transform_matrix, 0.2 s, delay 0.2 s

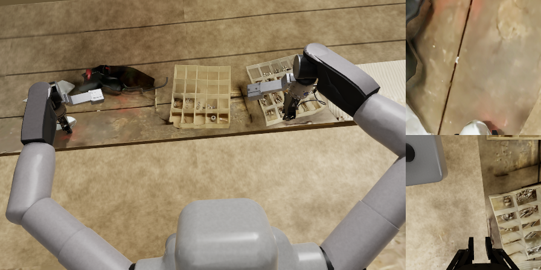R 458 -249 172, 0 0 -100, 99 -14 0, 17. L 557 508 52, 16 19 -97, -93 -30 -21, 51. Camera 2 44 1101, 40 -2 -92, -9 -100 -2
right matrix: 0.138 0.990 -0.002 0.458 0.990 -0.138 0.002 -0.249 0.001 -0.002 -1.000 0.172; gripper: 0.017
left matrix: 0.332 -0.930 0.160 0.557 -0.934 -0.301 0.192 0.508 -0.131 -0.213 -0.968 0.052; gripper: 0.051

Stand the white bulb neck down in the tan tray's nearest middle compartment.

right matrix: 0.139 0.990 -0.001 0.458 0.990 -0.139 0.001 -0.249 0.001 -0.001 -1.000 0.172
left matrix: 0.456 -0.796 0.397 0.556 -0.860 -0.509 -0.032 0.397 0.228 -0.327 -0.917 0.094; gripper: 0.010
